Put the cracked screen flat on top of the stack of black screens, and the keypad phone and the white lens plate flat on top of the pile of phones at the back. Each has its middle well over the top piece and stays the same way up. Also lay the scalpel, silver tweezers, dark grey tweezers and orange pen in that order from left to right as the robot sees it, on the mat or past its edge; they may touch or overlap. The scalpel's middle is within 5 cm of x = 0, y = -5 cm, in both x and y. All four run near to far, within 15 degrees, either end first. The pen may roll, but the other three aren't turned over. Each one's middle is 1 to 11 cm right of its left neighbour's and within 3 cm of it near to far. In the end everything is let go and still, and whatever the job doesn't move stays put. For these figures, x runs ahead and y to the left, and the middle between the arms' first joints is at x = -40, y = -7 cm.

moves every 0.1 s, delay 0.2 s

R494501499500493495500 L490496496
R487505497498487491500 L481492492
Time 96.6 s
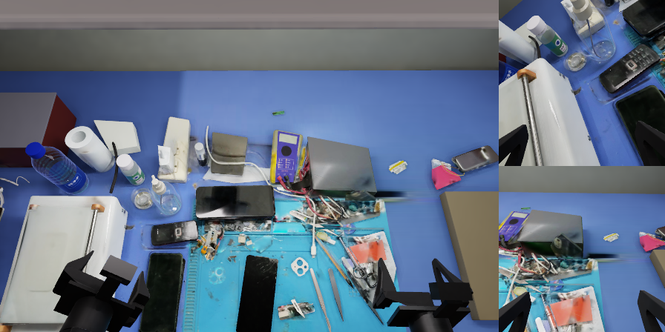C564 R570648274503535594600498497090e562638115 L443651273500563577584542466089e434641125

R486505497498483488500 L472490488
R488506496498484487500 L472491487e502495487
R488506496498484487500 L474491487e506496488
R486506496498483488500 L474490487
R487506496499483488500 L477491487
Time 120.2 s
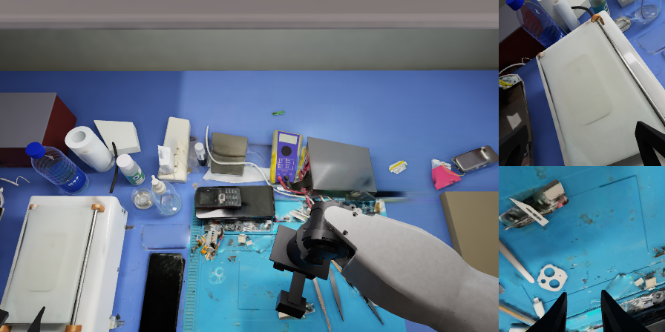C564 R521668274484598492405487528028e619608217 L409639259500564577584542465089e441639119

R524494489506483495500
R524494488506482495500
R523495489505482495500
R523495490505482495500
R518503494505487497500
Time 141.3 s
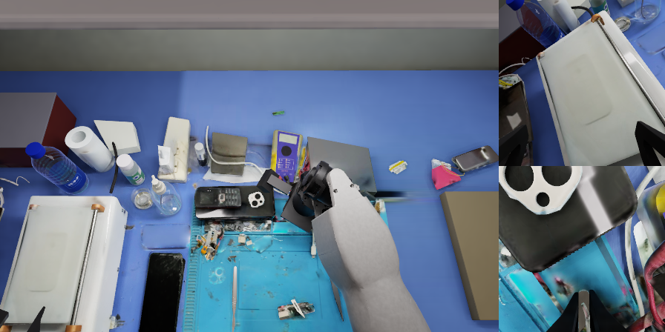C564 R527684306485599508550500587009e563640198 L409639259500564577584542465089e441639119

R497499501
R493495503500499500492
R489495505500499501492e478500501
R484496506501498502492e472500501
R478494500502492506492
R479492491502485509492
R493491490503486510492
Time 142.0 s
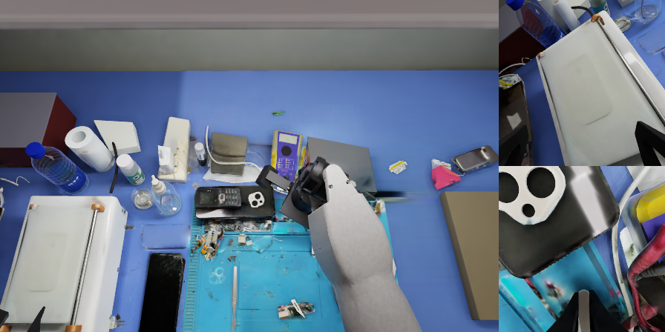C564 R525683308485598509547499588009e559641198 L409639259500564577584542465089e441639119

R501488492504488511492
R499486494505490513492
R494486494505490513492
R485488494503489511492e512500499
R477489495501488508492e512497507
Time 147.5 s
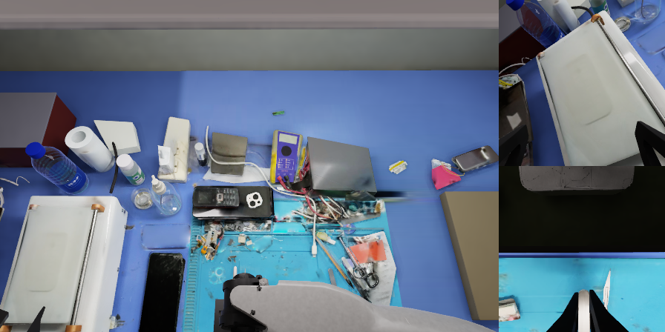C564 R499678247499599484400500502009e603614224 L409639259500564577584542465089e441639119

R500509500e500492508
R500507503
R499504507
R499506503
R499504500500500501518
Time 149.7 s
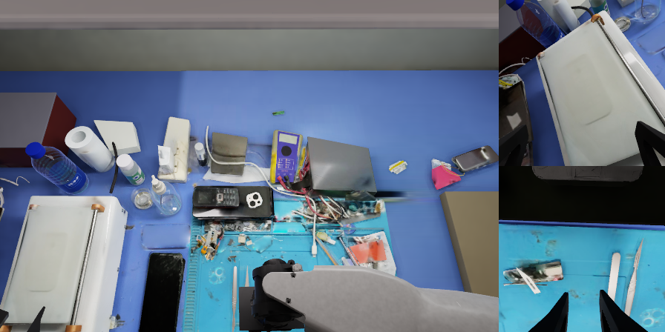C564 R512669253500599488400499497026e615600228 L409639259500564577584542465089e441639119

R538499513504496500500
R539498514504497500500
R539498514504497500500
R539499513504497500500
R536502512503497500500
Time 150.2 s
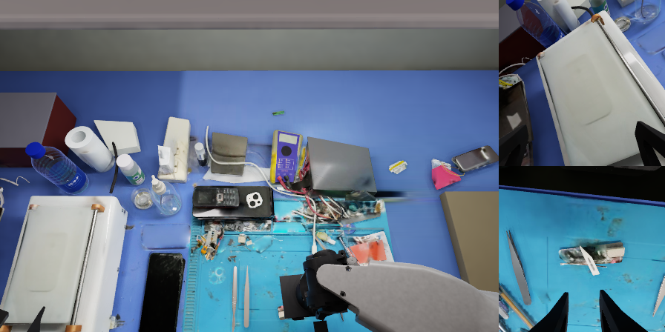C564 R529670259500600494400499491026e628594222 L409639259500564577584542465089e441639119

R531504510503497499500
R526504508503498499500
R519503506502498500500e510497489
R511506503
R506511501
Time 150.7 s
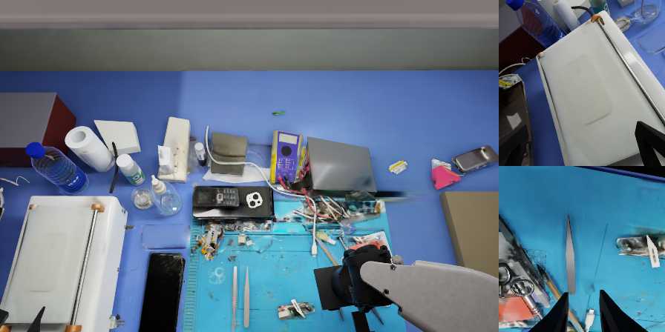C564 R543671264500600500401500485026e636589215 L409639259500564577584542465089e441639119

R503513498
R501511498
R500508500
R499507500
R500508499
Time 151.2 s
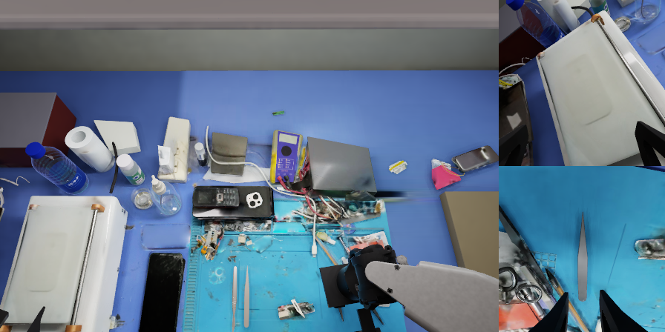C564 R546675265500600501401500485026e637590213 L409639259500564577584542465089e441639119

R500507499
R500504499
hold
hold
hold
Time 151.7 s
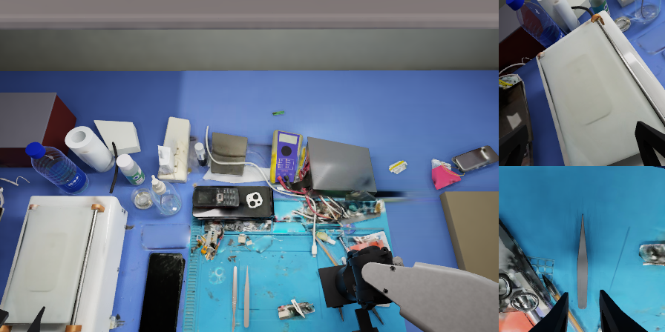C564 R546677265500600500401500485026e636591213 L409639259500564577584542465089e441639119

R500508500500501500500
R501516499500502500500
R501517498
R500514496
R500510499
R500509501
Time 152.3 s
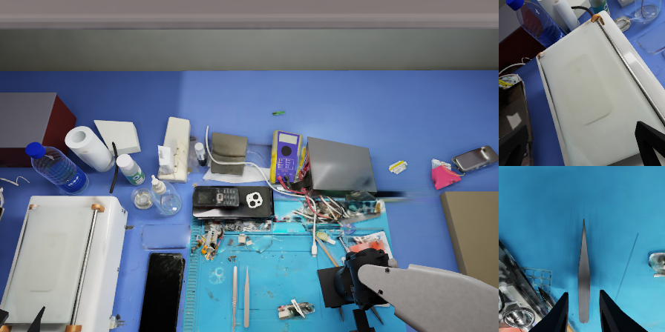C564 R547682264500600500401500486026e636593213 L409639259500564577584542465089e441639119

R500506500500501500475
R500504500500501500475
R496503498500502502488e498504498
R496502497500501502492
R497503497499501502492
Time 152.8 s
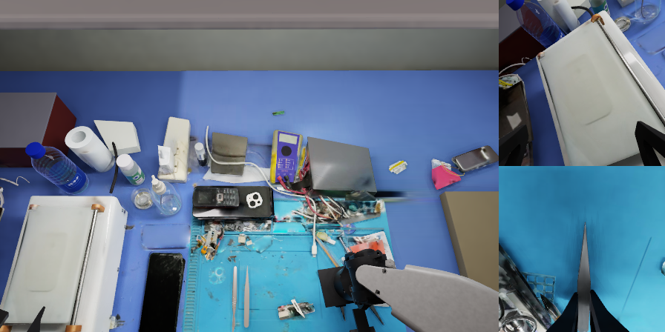C564 R548684265501600501401501486010e635593213 L409639259500564577584542465089e441639119

R497502497499500501492
R498493497
R498484498
R500475499
R501470502
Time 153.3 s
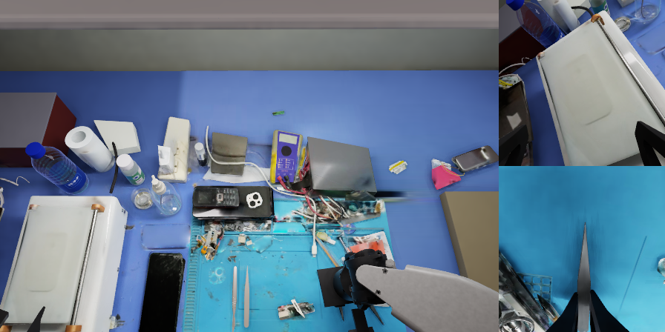C564 R547684264500600500401500487010e635594212 L409639259500564577584542465089e441639119

R503479505
R503492503
R502499500
R502501498
hold
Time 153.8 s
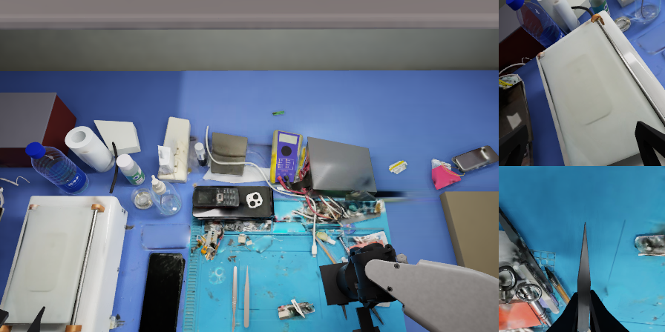C564 R546675265500600501401500487010e637590213 L409639259500564577584542465089e441639119

hold
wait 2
R485500499500502500492
R470500499500504500492
R471500498
R467499497500501502492
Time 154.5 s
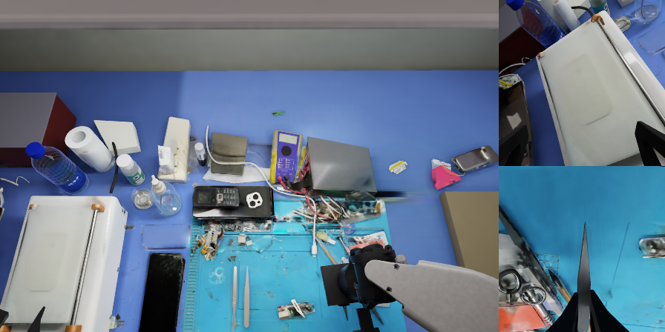C564 R546675265502600500401502490010e636591214 L409639259500564577584542465089e441639119

R468499499500503500492
R461499499500504501492
R467499499
R470499499500501501492
R470500500500503499492
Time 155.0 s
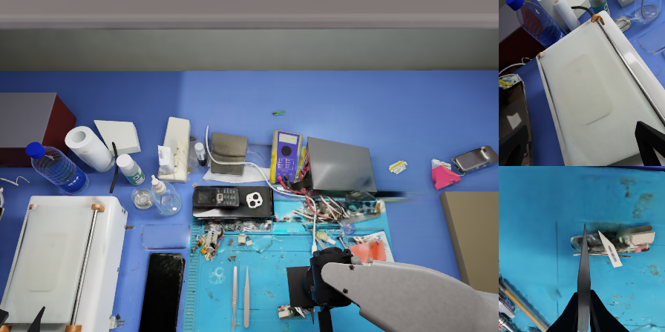C564 R529675263500600500400500495010e626597220 L409639259500564577584542465089e441639119

R461500500500504500492e470520510
R466498498e477516507
R471503496500502502492
R476507497
R476507499500502500492
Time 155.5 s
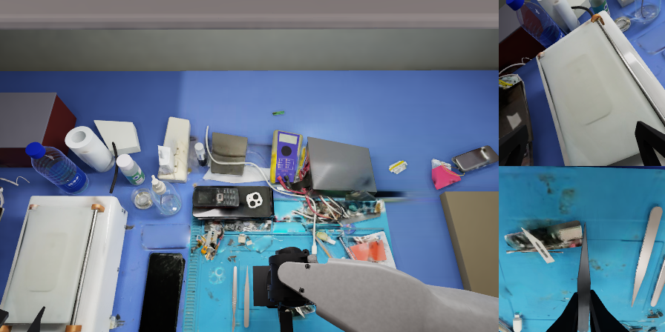C564 R515674263499600500400499499010e615604225 L409639259500564577584542465089e441639119

R477503498
R487507499
R496511501
R500513501
R499510500
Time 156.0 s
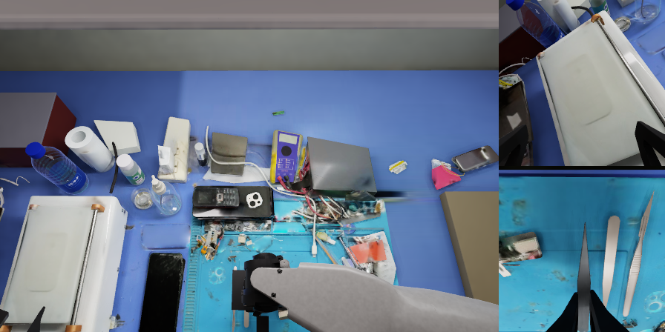C564 R507677262499600500400499501010e609607227 L409639259500564577584542465089e441639119

R498507501
R497507502
R497507501
R497507500
R497504500500500500518
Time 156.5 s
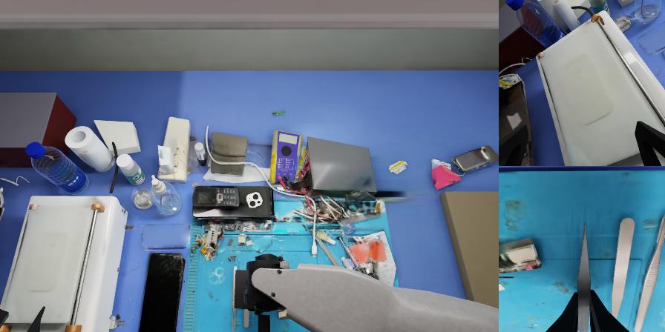C564 R508682263500600500400500503010e608609226 L409639259500564577584542465089e441639119

R497502501500501500518
R497500501501500501515
hold
hold
R498499501
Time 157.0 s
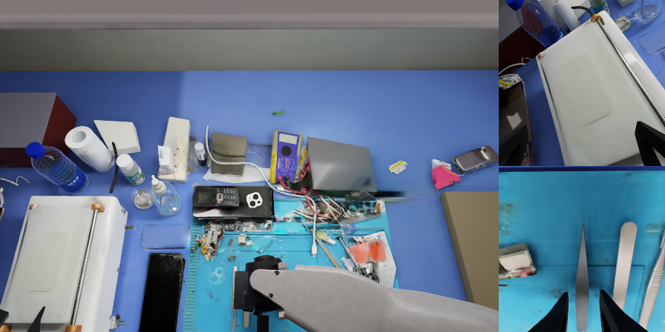C564 R507684262500600500400500503026e608609225 L409639259500564577584542465089e441639119

hold
R499484500
R500469501
R506460504501498500500
R515460513503495500500
R528476517504491500500
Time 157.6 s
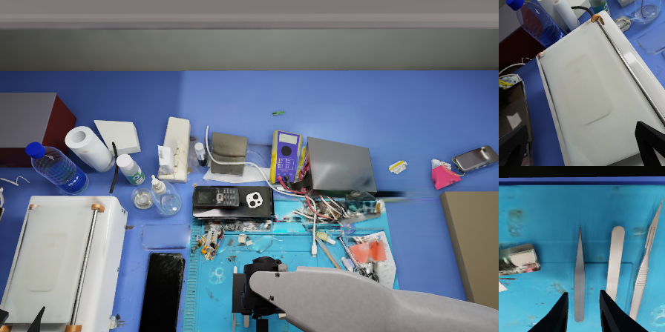C564 R507678261500600499400500502026e609608226 L409639259500564577584542465089e441639119

R536491519505488501500
R532498515505489501500
R534501513504490499500
R534499516505488500500
R529497515505489501500
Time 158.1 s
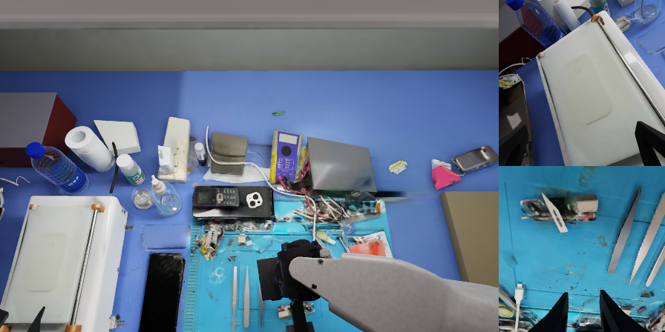C564 R519670269497600506401498484026e620599225 L409639259500564577584542465089e441639119

R534497517505489500500
R536498518505488501500
R533499516504490500500
R533500514504490499500e520477494
R527501513504490501500e517476497
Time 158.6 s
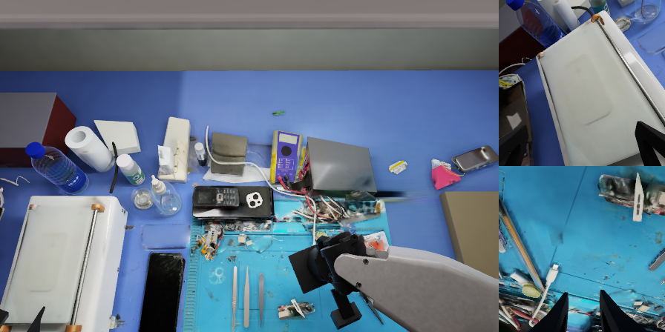C564 R533669276492599513407498462026e631592220 L409639259500564577584542465089e441639119

R524498515504491500500
R522495517504494499500
R513503509502497500500
R506509503
R505511501e500497503
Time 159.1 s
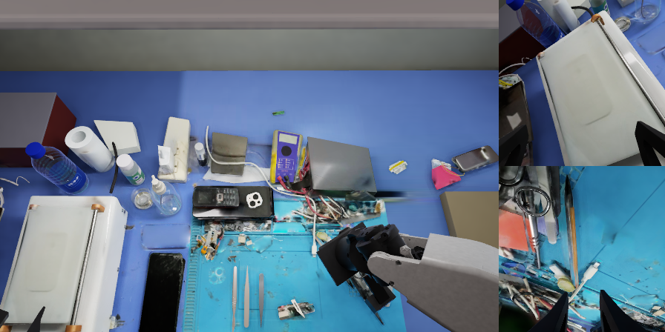C564 R543670281489598517415499448026e638585217 L409639259500564577584542465089e441639119

R502510499e499497503
R501506501
R499501507
R500504505
R500505502
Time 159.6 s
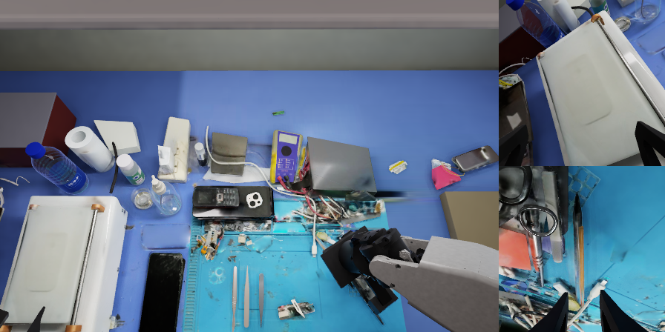C564 R546675280489598516415499448026e638584217 L409639259500564577584542465089e441639119

R500503501
hold
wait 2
R498510501
R497519501501500499500
R497521499
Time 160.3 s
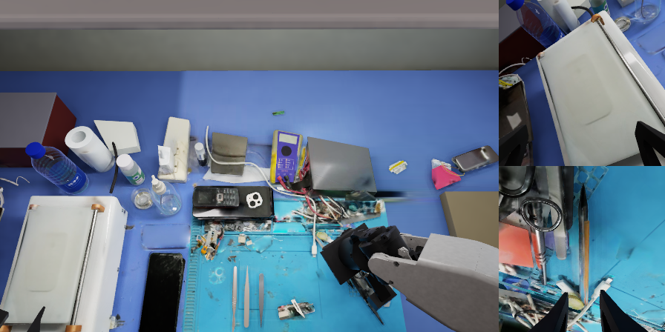C564 R546676282489598518415499448026e637585217 L409639259500564577584542465089e441639119

R496518497
R498512500
R500510502
R500505501500500500474
R500504501501500500474e499506497
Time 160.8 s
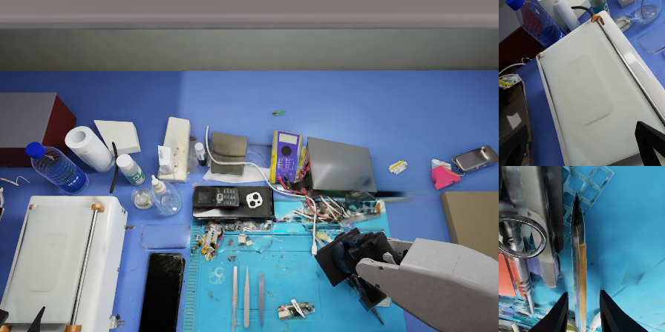C564 R545684282490598518415500447026e635588218 L409639259500564577584542465089e441639119

R502504501501501499488e499505497
R506505501
R504504499
R504504499500501500495
R504504499500501500495
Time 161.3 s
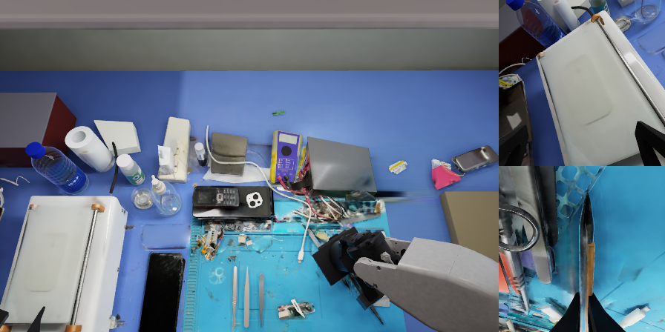C564 R543684282489598519415500447006e634589218 L409639259500564577584542465089e441639119

R504504499500501500495
R505501494
R506498489
R510499482
R512500478
R511496479
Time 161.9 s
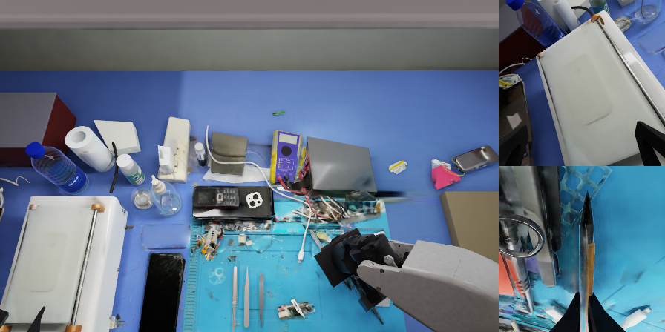C564 R545684281489597519415500448006e636589216 L409639259500564577584542465089e441639119

R510491481
R505479485
R501469488
R499477495
R501489502
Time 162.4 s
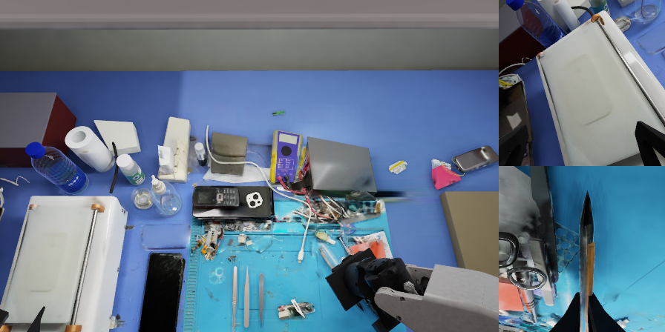C564 R548680271489598518415500448006e641586211 L409639259500564577584542465089e441639119

R503498502
R502500500
hold
R489500498500506499495
R477500495500511499495
R460500490499514502495
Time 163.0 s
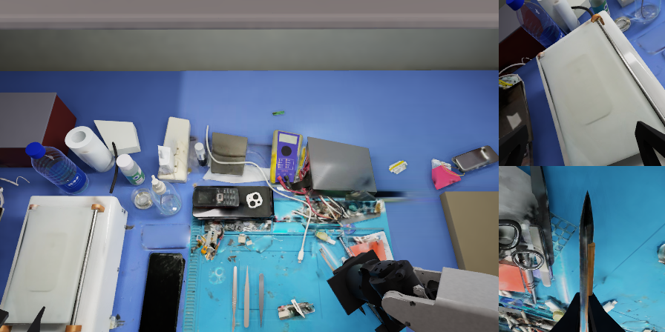C564 R548675270490598519414501450006e642585210 L409639259500564577584542465089e441639119

R454500487499514502495
R468501490499509502495
R470501491499509502495e481524503
R469500492500514500495e476528503
R473502490499510501495
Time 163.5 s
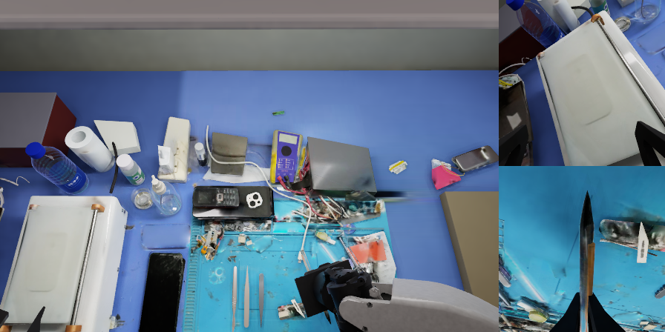C564 R534675268494598521404501470006e633593216 L409639259500564577584542465089e441639119

R465504485498509502495
R470501491499514500495
R474500494500510501495
R473504493499506502495
R481509494499508500495
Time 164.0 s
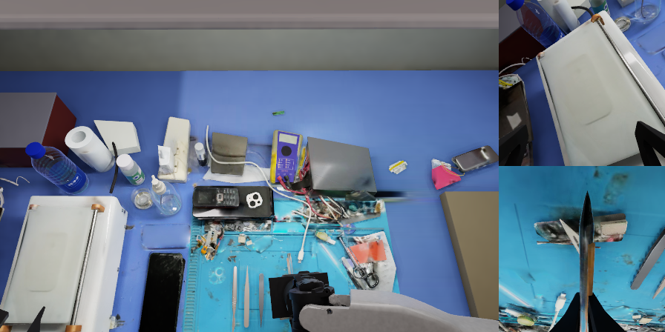C564 R521675265500598522400501493006e623603218 L409639259500564577584542465089e441639119

R484510495500508500495
R488511496500503501495
R495511498
R500510501
R501509500
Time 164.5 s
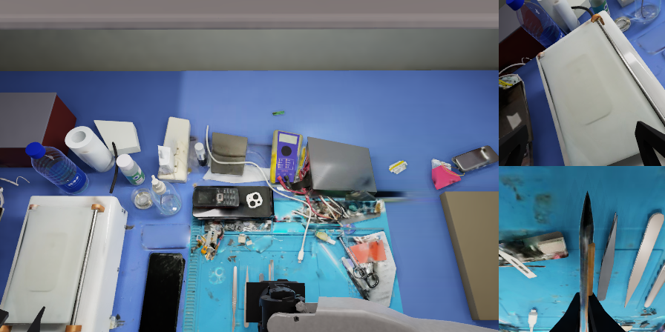C564 R513678262500598521400500502006e615609219 L409639259500564577584542465089e441639119

R500509499
R500509499
R499509499
R498506499
R498503499500500500521
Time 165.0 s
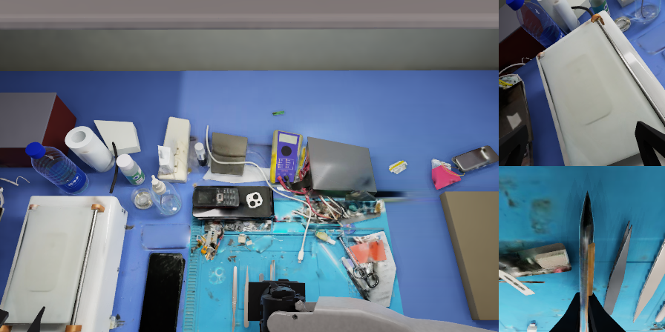C564 R514683263501598521400500503006e615610218 L409639259500564577584542465089e441639119

R499501499500500500521
R499501499500500500516
hold
hold
hold
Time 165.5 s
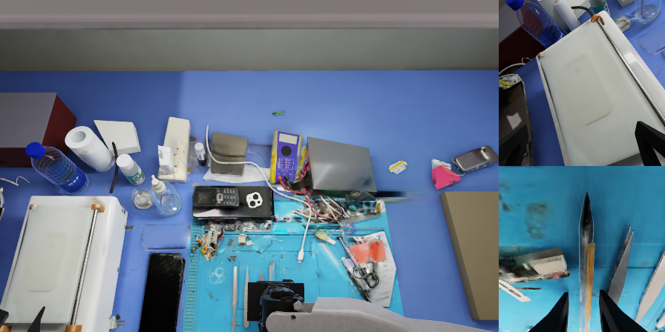C564 R514684263501598522400501502026e615610218 L409639259500564577584542465089e441639119

R499486499
R500472500
R509471512498503501500
R519477526497506501500
R525486530498507499500
R526494527498507499500
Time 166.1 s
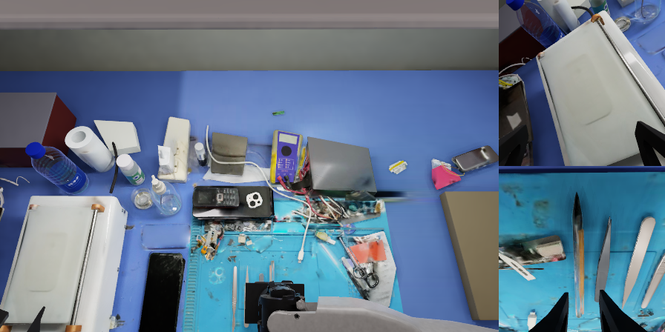C564 R513676263499598518400499504026e616609219 L409639259500564577584542465089e441639119

R521498523497506500500
R520500521497505500500
R517499518497504500500
R512497515499503500500
R509499512500503500500
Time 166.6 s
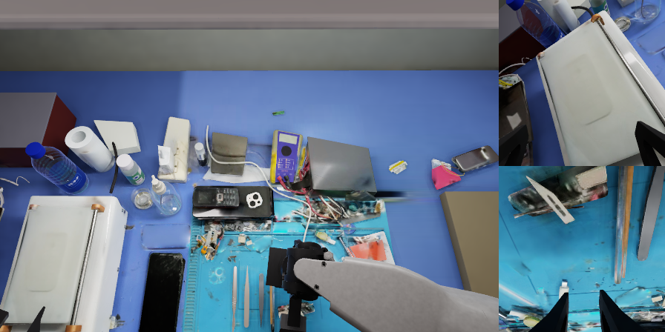C564 R524675274502599513401500514026e619605220 L409639259500564577584542465089e441639119

R507503508
R507504507499502500500
R507503507
R505503506499502500500
R505503506
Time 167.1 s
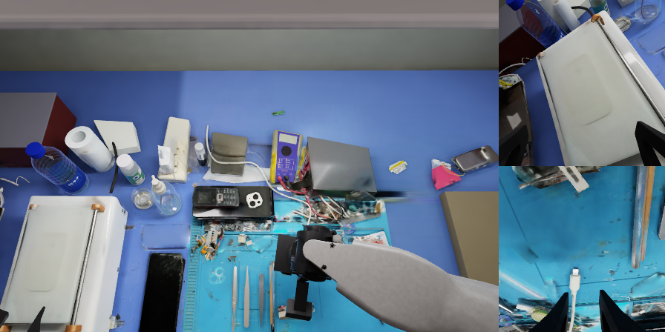C564 R527676279502599512402500517026e620604221 L409639259500564577584542465089e441639119

R505502506499502501500
R503501505
R501499503
R501498501
R501498501
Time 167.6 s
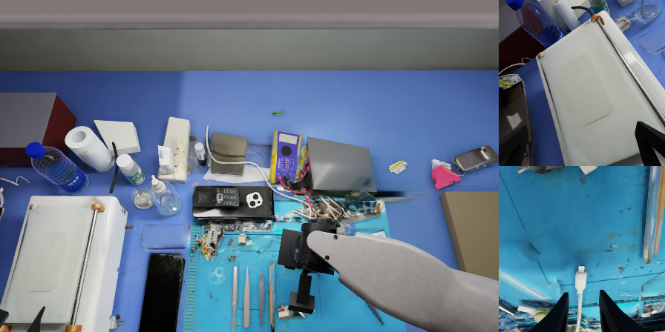C564 R529678281502599511402500520026e620604221 L409639259500564577584542465089e441639119

R501498501
R500498501
hold
R501509500
R502519498500502500500
R502520498
R501519495
R497509498499500500495
R498502500500500500495
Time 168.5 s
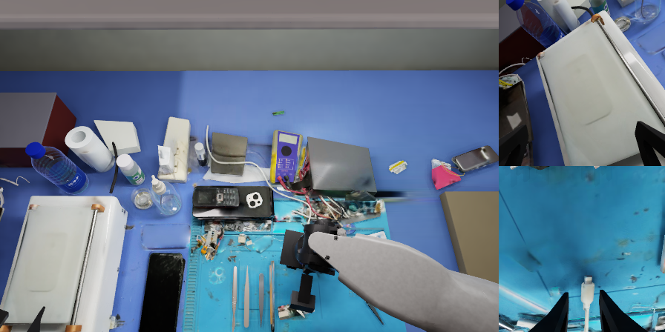C564 R530683281502599511402500522026e619605220 L409639259500564577584542465089e441639119

R498501501500500500490
R498501501500500500490
R498501501500500500492
R497501500501500501494
R497501500501500501495
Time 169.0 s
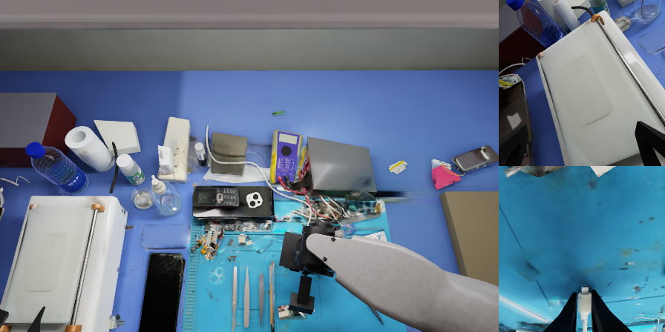C564 R531684281503599510402501522011e619606220 L409639259500564577584542465089e441639119

R498501500500500500495
R500501498499500499495
R501501499500500500505
R506500501500497500500
R511498503500494500500
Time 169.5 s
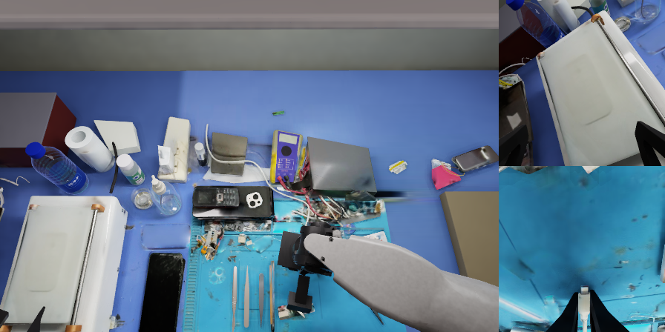C564 R530684282503599511402500522010e618606220 L409639259500564577584542465089e441639119

R513498505500494500500
R516498506500496499500
R516499506500497498500
R513499505
R512500505501498498500
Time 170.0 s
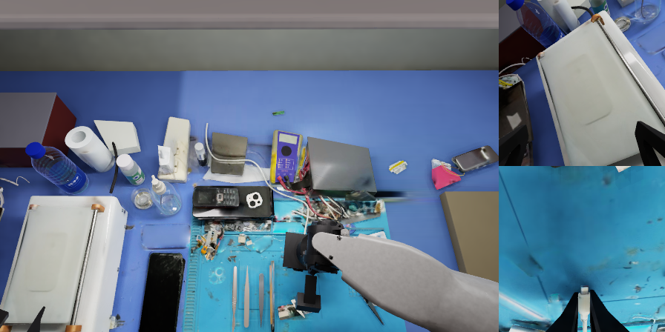C564 R531684282499600510401498513010e621604220 L409639259500564577584542465089e441639119

R512501505501497499500
R514501506501497499500
R516502506501498498500
R515502506501499497517
R513502505501501496517
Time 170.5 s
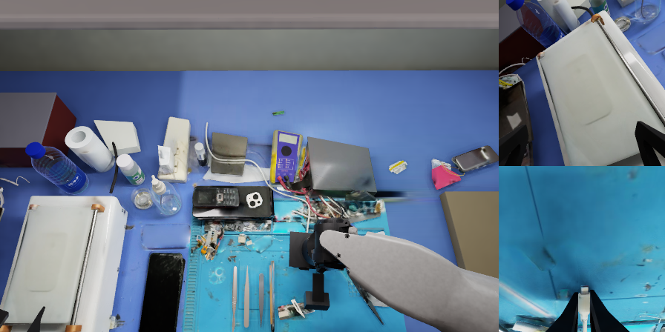C564 R533684282497600510400496507010e622603219 L409639259500564577584542465089e441639119

R513502505501501496512
R511501504501501497500
R509501503
R509501503
R509501503
